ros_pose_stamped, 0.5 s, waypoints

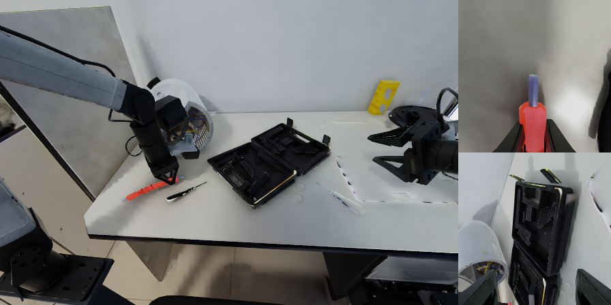R 271 -278 135, 75 50 -44, -25 -41 -88, 56. L 250 235 25, 2 -6 -100, -79 -62 2, 16. Camera -86 6 413, 76 12 -64, 11 -99 -6
right_pose: {position: {x: 0.2707, y: -0.2778, z: 0.1346}, orientation: {x: -0.786, y: 0.324, z: -0.294, w: 0.437}}
right_gripper: {position: 0.0559}
left_pose: {position: {x: 0.2501, y: 0.2351, z: 0.0249}, orientation: {x: 0.899, y: -0.438, z: 0.019, w: 0.022}}
left_gripper: {position: 0.0164}

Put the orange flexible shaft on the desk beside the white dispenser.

right_pose: {position: {x: 0.2706, y: -0.2778, z: 0.1344}, orientation: {x: -0.786, y: 0.323, z: -0.294, w: 0.437}}
right_gripper: {position: 0.0555}
left_pose: {position: {x: 0.2637, y: 0.2245, z: 0.0184}, orientation: {x: 0.894, y: -0.445, z: 0.055, w: 0.030}}
left_gripper: {position: 0.0000}
